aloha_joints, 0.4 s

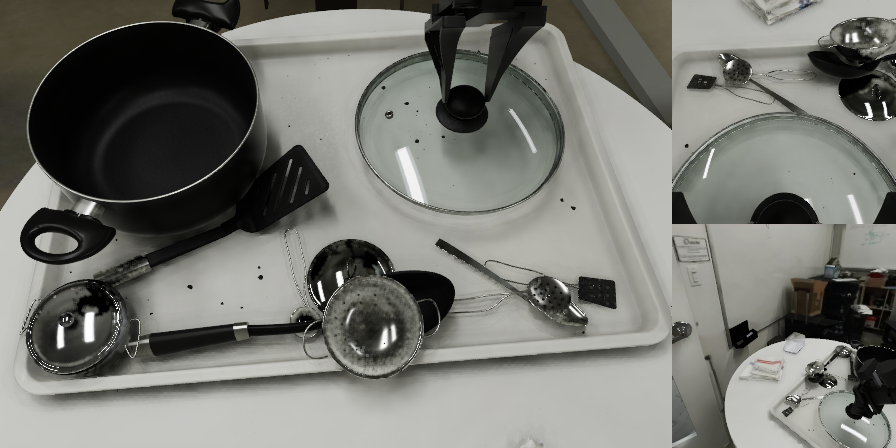R joints 19 140 75 23 13 12, 510 144 95, 76 2 -65, 2 -100 0, 42. Camera 901 0 539, -45 0 -89, 0 100 -1
[0.332, 2.436, 1.302, 0.399, 0.230, 0.211, 0.57]

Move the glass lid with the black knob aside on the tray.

[0.373, 2.466, 1.263, 0.431, 0.273, 0.259, 0.35]
